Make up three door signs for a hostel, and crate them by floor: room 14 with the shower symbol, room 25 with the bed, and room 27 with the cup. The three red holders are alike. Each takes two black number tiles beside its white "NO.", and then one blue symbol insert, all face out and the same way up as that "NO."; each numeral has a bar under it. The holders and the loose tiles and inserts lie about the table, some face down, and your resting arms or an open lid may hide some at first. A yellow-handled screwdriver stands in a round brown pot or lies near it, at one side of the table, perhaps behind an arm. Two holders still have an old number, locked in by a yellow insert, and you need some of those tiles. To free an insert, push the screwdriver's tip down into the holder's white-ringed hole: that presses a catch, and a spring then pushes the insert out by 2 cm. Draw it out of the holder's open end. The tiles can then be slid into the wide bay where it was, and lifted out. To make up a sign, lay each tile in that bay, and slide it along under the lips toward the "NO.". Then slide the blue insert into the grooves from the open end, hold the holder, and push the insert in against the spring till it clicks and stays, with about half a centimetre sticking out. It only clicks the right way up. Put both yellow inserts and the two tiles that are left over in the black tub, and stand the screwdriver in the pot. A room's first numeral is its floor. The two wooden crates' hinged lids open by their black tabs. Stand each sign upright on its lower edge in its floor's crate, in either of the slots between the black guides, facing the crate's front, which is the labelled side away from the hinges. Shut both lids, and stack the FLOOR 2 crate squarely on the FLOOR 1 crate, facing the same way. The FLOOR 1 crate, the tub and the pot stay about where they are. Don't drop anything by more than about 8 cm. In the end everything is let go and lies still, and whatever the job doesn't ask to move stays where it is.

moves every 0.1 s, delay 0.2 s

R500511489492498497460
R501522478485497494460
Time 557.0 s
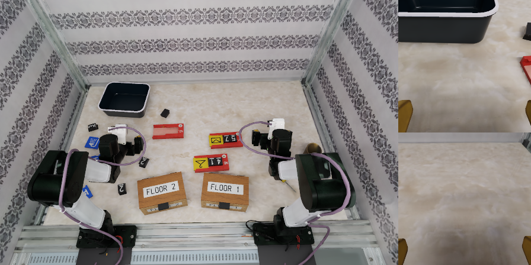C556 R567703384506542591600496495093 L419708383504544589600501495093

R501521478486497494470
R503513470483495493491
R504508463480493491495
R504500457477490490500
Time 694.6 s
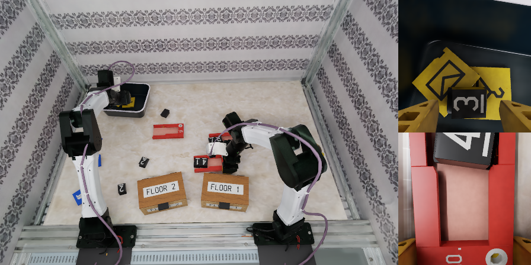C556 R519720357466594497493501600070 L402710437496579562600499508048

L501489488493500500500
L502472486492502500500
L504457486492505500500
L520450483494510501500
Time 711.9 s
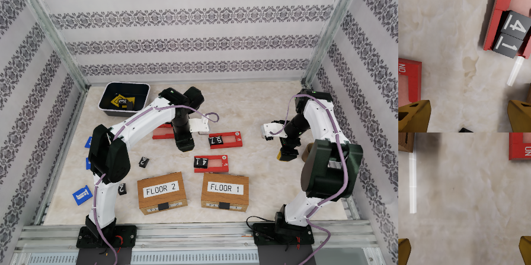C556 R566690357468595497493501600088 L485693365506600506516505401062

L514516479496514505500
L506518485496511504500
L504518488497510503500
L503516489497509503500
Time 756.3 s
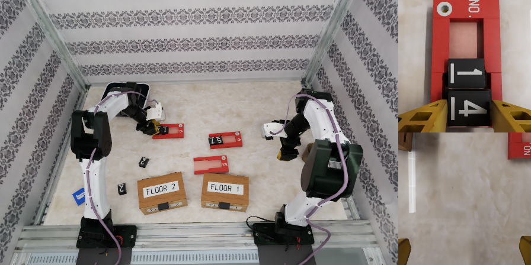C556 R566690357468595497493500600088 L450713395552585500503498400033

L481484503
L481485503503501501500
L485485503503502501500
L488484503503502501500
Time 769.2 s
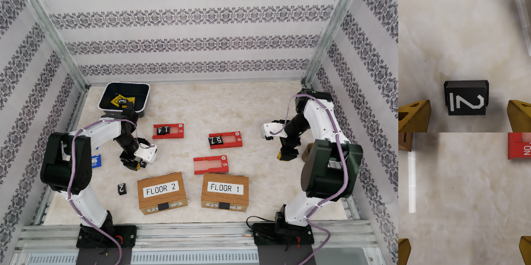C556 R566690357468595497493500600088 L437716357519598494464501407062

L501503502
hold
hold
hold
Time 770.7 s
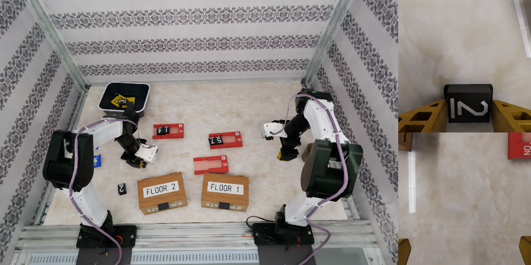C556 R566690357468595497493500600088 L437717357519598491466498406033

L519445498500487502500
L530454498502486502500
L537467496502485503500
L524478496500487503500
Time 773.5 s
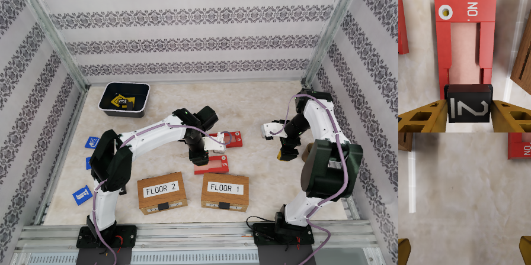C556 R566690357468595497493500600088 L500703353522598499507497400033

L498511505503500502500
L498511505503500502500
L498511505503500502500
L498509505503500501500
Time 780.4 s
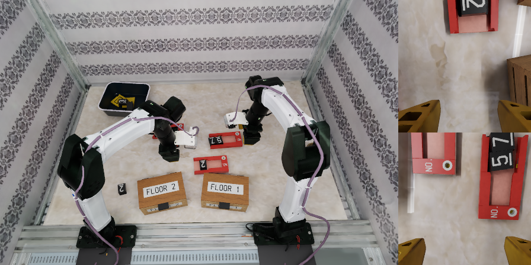C556 R535691371475597493486504599063 L472695355518598500502499400046

R475504519501499496500 L462487493500503499500
R469504524503498496500 L455488492500503500500
R470505519502497496500 L459488493
R473515513502498496500 L460488493500503500500
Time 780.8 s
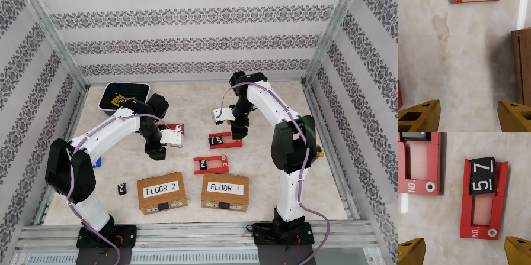C556 R525692378477597494482502598063 L460693356519598500502500400046

R477523511501498497500 L458489492500504499500
R474531514502498497500 L452490491499503500500
R478526517504498498500 L462490491
R484522515505499499500 L464489490499504500500
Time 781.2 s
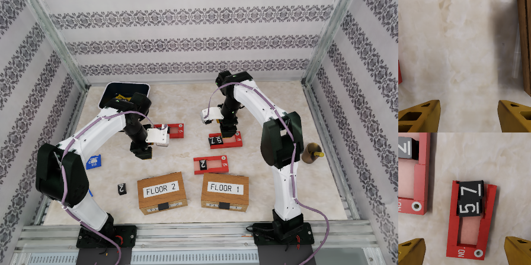C556 R516697380479597492478503597063 L446693357519598500502500400046

R491517511504500499500 L462490489499504499500
R494518507503500499500 L454491488499503499500
R496518504 L463491488
R497517503 L468490488499502500500
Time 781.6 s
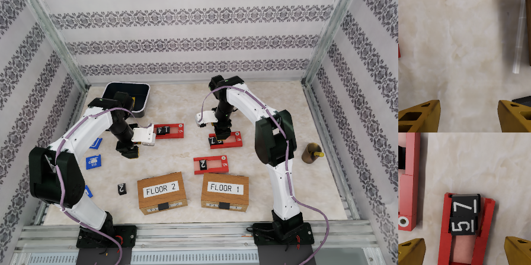C556 R512701382479598493476501597063 L433693357519598501502500400046

R496512504 L472490488499501499500
R496511504 L472490489498500499500
R497511504 L472490489499498499500
R497511504 L479490489
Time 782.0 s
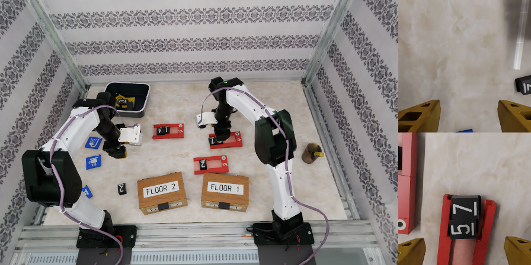C556 R512703382479598493476502597063 L425693358519598501502501400046

R498510503 L486490489
R499508502 L488490490498499499500
R500504501 L490490490
L489490491498498499500
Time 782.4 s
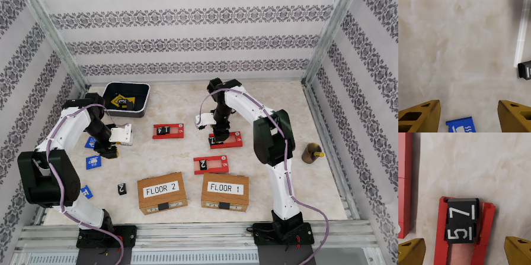C556 R511705382481598494476501597063 L418693357519598501503501400046

L489490492499497499500
L489490493499497499500
L490490493499497499500
L493490493
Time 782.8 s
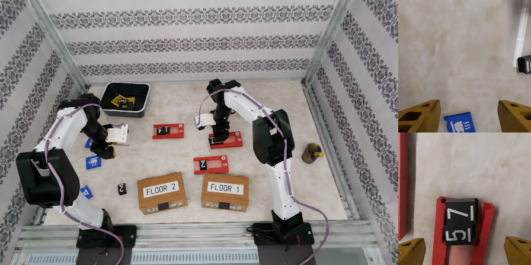C556 R511706383481598494476501597063 L415693357519598502505501400046

L495490493
L497490493
L498490493
L498490493
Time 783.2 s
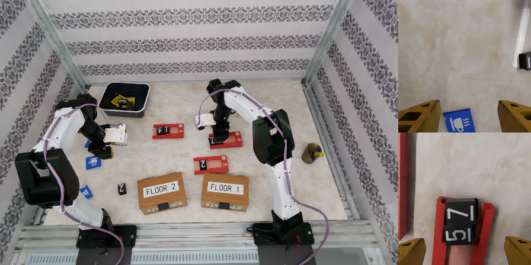C556 R511706383481598494476501597063 L414693357519598502506501400046

L498490493
L498490494
L499491497
L500493499
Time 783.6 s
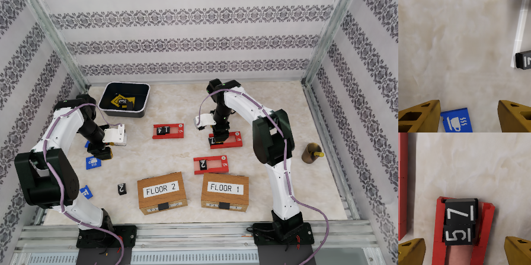C556 R511706383481598494476501597063 L413692356519598500507499400046

L501495499
L500497500
hold
hold
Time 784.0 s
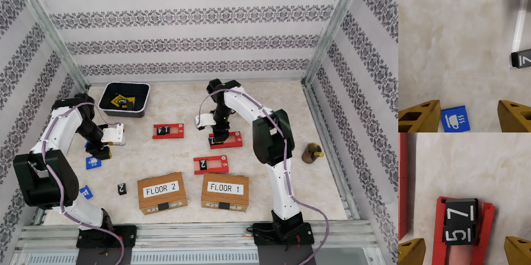C556 R511706383481598494476501597063 L413690355520598500507499400046

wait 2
R497505503501501501500
R493511506503501502500
R492517505503501502500
R491519505502501502500
R492517506
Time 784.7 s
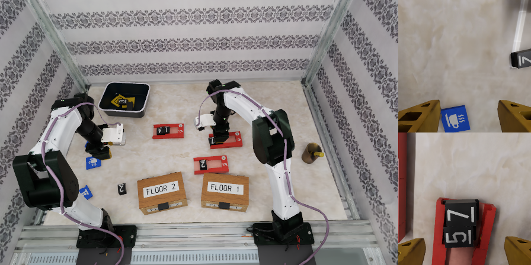C556 R511708382481598494476501597063 L413690355520598501507499400046

R493514506
R495512505
R495511503
R495511502500500501500
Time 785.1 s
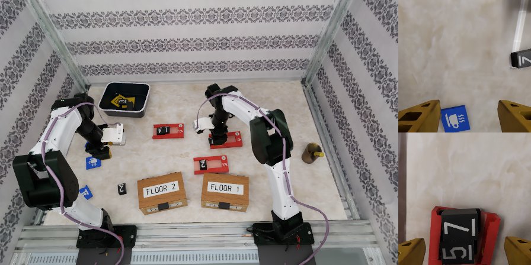C556 R510712382481598495477500597063 L413690355520598501507499400046

R496512501
R496513501
R497510501500501500500
R497507502
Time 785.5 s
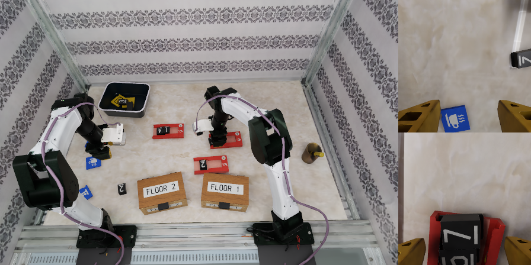C556 R509714382481598494476501597063 L413690355520598501507499400046

R497505503
R497504504
R498503504
R498503504
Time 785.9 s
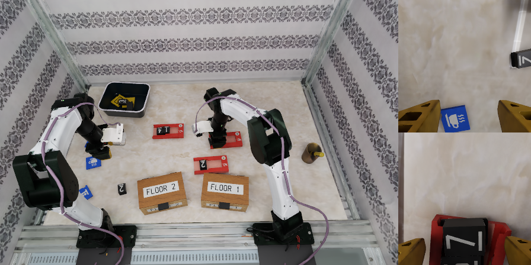C556 R509715381481598494477502597063 L413690355520598501507499400046

R498503504
R499502503
R499500502
hold
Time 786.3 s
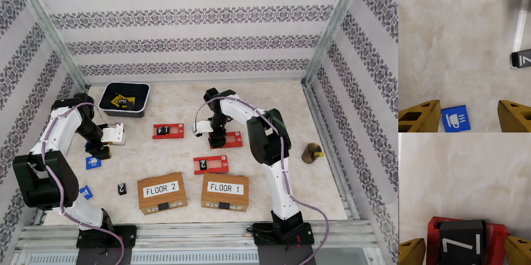C556 R509716382481598494477501597063 L413690355520598501507500400046

hold
hold
R500499501500499500465
R500499501500500500465
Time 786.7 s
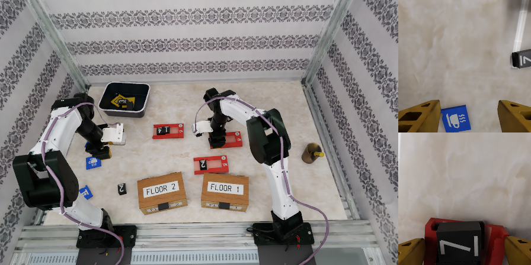C556 R509716382481598494477501597063 L413690355520598501507500400046

R500499500500500501482
R500499500500500501495
R500499500500499500495
R500499500500499500495
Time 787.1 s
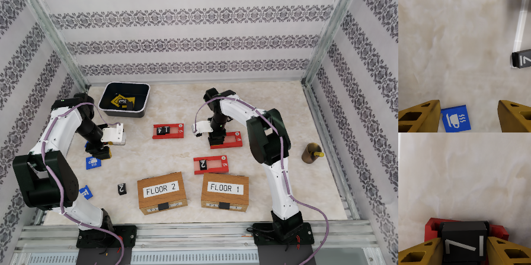C556 R509716382481598494477501597033 L413690355520598501507500400046

R500499500500502500505
R500499501500504500500
R500499501500508500500
R500499501500512500500
R500499501501512500500
R500499500501511500500
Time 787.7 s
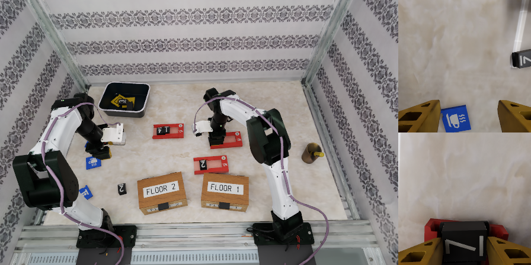C556 R508716382481598495482502598033 L413690355520598501507500400046

R502500499501508500500
R502500499501505500500
R503496498501503499500
R503493498
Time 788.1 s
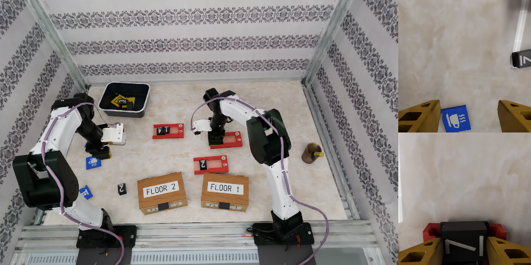C556 R508716382480598496490502599033 L413690355520598501507500400046

R503493498
R502493499
R502493499
R502493499
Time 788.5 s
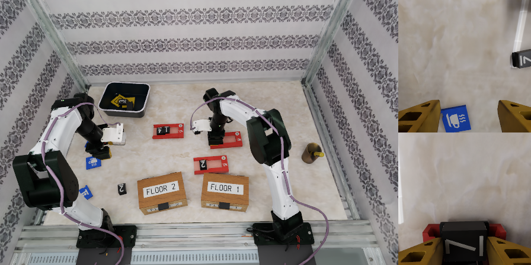C556 R508716382480598496491502600033 L413690355520598501507500400046

R502493499
R502493499
R502493499
R502493500
R501493500
R500494501
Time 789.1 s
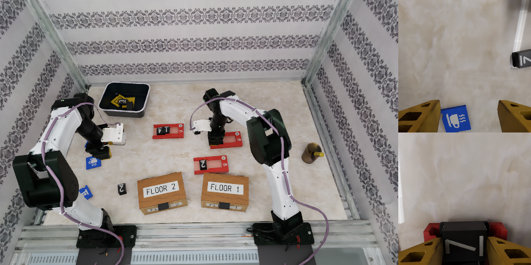C556 R508716382481598496491502600033 L413690355520598501507500400046

R500495500
R500497500
hold
hold
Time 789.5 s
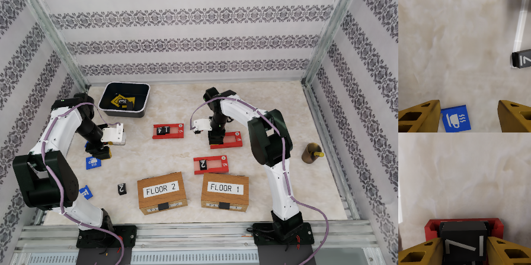C556 R509715382481598498492500600033 L413690355520598501507500400046

hold
R503491494497500499500
R505482488494500498500
R503463487496502499500
R498444489500503500500
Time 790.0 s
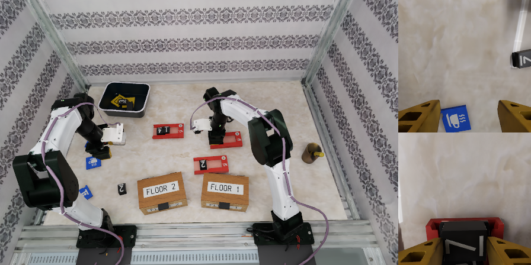C556 R509714381482598497492502600033 L413690355520598501507500400046

R490446480503504502500
R485456469504503503500
R486475465502503501500
R488491461500503500500
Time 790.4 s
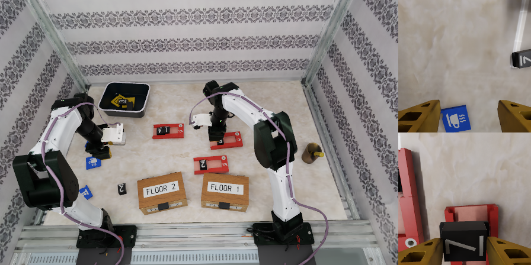C556 R507698376479598500494499600033 L413690355520598501507500400046

R488499464501503500500
R488500467502503501500
R487506477504502502500
R488513488505501503500
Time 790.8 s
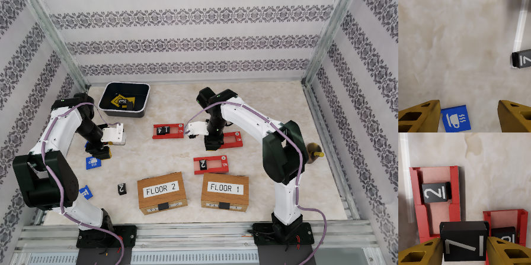C556 R505696362481598497493501600033 L413690355520598501507500400046

R492520495504501502500
R492521499503501501500
R491514502504500502500
R492510504504500502500
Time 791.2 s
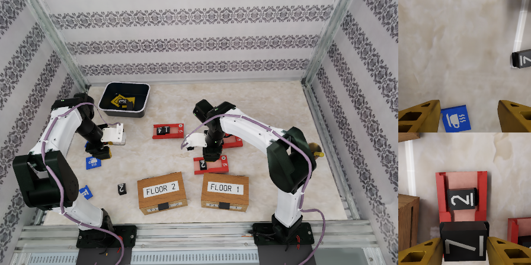C556 R504700354481598497493501600033 L413690355520598501507500400046

R494509505503500502500
R496509505
R497509504502500501500
R498509504
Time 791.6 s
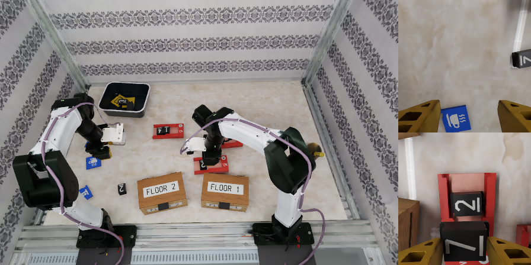C556 R503704353481598497493501600033 L413690355520598501507500400046

R497509504502500500500
R497508504
R496506505
R496504505
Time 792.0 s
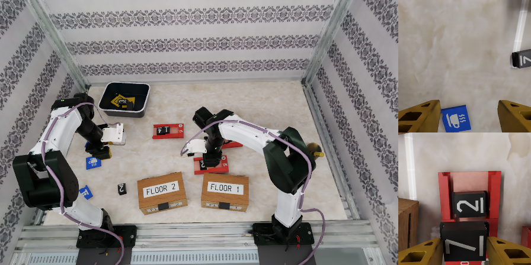C556 R504706352482598497493502600033 L413690355520598501507500400046

R496503505
R496504505
R496504505
R497504504
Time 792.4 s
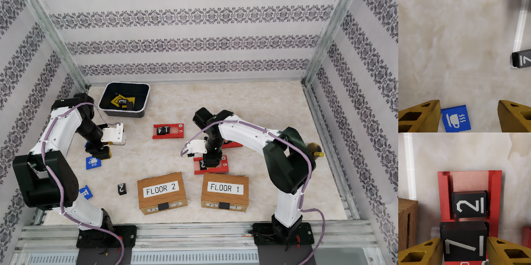C556 R504706352482598497493501600033 L413690355520598501507500400046

R498504503
R499504501
R500503500
R500503499
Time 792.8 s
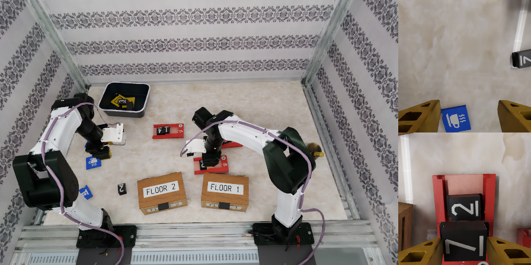C556 R503706353481598500493499600033 L413690355520598501507500400046

R501503499
R500503499
R500503499
R501503499
R501503500
R501503500
R501503500
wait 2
